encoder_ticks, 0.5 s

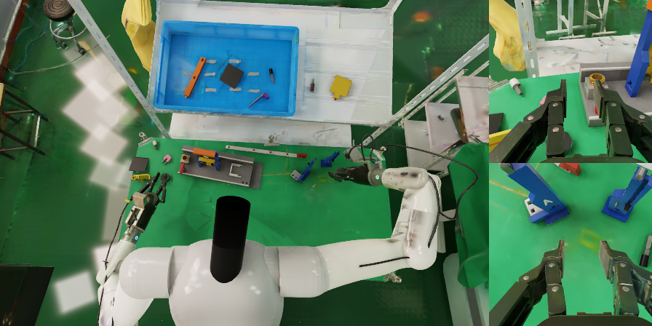R joints 80 -13 -39 63 -78 -83 48, 373 -436 155, 32 31 -89, 43 -89 -16, 37. L joints 7 63 -25 -76 32 53 35, 362 302 138, 93 -30 -20, -30 -95 5, 29. Camera 40 -42 1347, 30 -1 -95, -1 -100 1
2963,1896,1600,2770,1156,1105,2592,37,2130,2766,1760,1185,2411,2649,2442,29

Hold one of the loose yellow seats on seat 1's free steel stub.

3006,1823,1474,2688,1007,1209,2692,37,2150,2917,1723,1164,2383,2534,2555,29
